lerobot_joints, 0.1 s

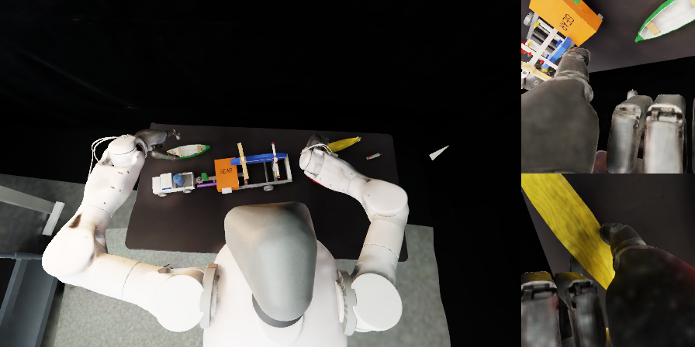R joints 86 -26 -26 67 -129 34 -23, 588 -229 46, 23 -71 -66, -95 -32 1, 35, tips -45 -76 194, -42 -123 199, -20 -80 98, 0 -81 92, 18 -88 81. L joints 106 -78 -23 85 -84 18 11, 491 389 219, 2 -34 -94, 99 12 -2, 69, tips -51 60 193, -50 144 199, -16 79 100, 3 80 94, 21 85 83. Camera 67 45 1156, 34 1 -94, 4 -100 0
{"right_j1.pos": 86.0, "right_j2.pos": -25.9, "right_j3.pos": -26.1, "right_j4.pos": 67.4, "right_j5.pos": -128.9, "right_j6.pos": 33.7, "right_j7.pos": -22.6, "right_grip.pos": 37, "right_thumb_x.pos": -44.6, "right_thumb_y.pos": -76.1, "right_thumb_z.pos": 194.4, "right_index_x.pos": -41.6, "right_index_y.pos": -122.6, "right_index_z.pos": 198.7, "right_middle_x.pos": -20.5, "right_middle_y.pos": -79.6, "right_middle_z.pos": 98.2, "right_ring_x.pos": -0.2, "right_ring_y.pos": -80.7, "right_ring_z.pos": 92.5, "right_little_x.pos": 18.2, "right_little_y.pos": -88.2, "right_little_z.pos": 80.8, "left_j1.pos": 106.0, "left_j2.pos": -78.1, "left_j3.pos": -22.7, "left_j4.pos": 84.7, "left_j5.pos": -83.6, "left_j6.pos": 18.3, "left_j7.pos": 10.7, "left_grip.pos": 73, "left_thumb_x.pos": -50.5, "left_thumb_y.pos": 60.1, "left_thumb_z.pos": 192.9, "left_index_x.pos": -49.8, "left_index_y.pos": 144.0, "left_index_z.pos": 199.2, "left_middle_x.pos": -16.2, "left_middle_y.pos": 79.4, "left_middle_z.pos": 100.4, "left_ring_x.pos": 3.0, "left_ring_y.pos": 79.5, "left_ring_z.pos": 93.8, "left_little_x.pos": 21.4, "left_little_y.pos": 84.9, "left_little_z.pos": 82.7}

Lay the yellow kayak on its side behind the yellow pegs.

{"right_j1.pos": 86.3, "right_j2.pos": -25.9, "right_j3.pos": -26.0, "right_j4.pos": 67.4, "right_j5.pos": -128.8, "right_j6.pos": 33.9, "right_j7.pos": -22.4, "right_grip.pos": 25, "right_thumb_x.pos": -44.6, "right_thumb_y.pos": -76.1, "right_thumb_z.pos": 194.4, "right_index_x.pos": -41.3, "right_index_y.pos": -121.9, "right_index_z.pos": 198.5, "right_middle_x.pos": -20.5, "right_middle_y.pos": -79.6, "right_middle_z.pos": 98.2, "right_ring_x.pos": -0.2, "right_ring_y.pos": -80.7, "right_ring_z.pos": 92.5, "right_little_x.pos": 18.1, "right_little_y.pos": -88.3, "right_little_z.pos": 80.8, "left_j1.pos": 106.0, "left_j2.pos": -78.1, "left_j3.pos": -22.7, "left_j4.pos": 84.7, "left_j5.pos": -83.6, "left_j6.pos": 18.3, "left_j7.pos": 10.7, "left_grip.pos": 76, "left_thumb_x.pos": -50.3, "left_thumb_y.pos": 60.7, "left_thumb_z.pos": 192.9, "left_index_x.pos": -49.8, "left_index_y.pos": 144.0, "left_index_z.pos": 199.2, "left_middle_x.pos": -16.1, "left_middle_y.pos": 79.3, "left_middle_z.pos": 100.5, "left_ring_x.pos": 3.0, "left_ring_y.pos": 79.5, "left_ring_z.pos": 93.8, "left_little_x.pos": 21.4, "left_little_y.pos": 84.9, "left_little_z.pos": 82.7}
